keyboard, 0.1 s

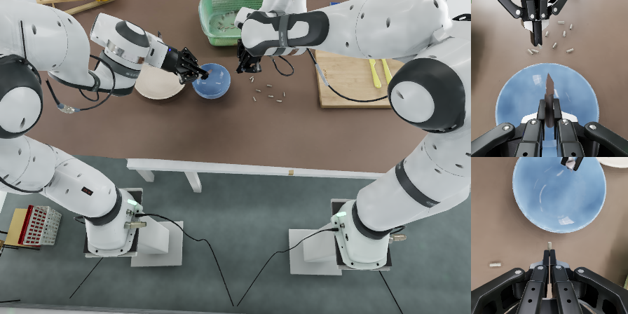R 17 843 648, -37 93 -2, -41 -15 90, 4. L -106 835 622, 76 65 3, 4 0 -100, 11. Camera 923, 0 93 37, 100 0 0

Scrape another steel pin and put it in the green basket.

R> a11 r1 s2 k2 e3 j2 x4 L> x11
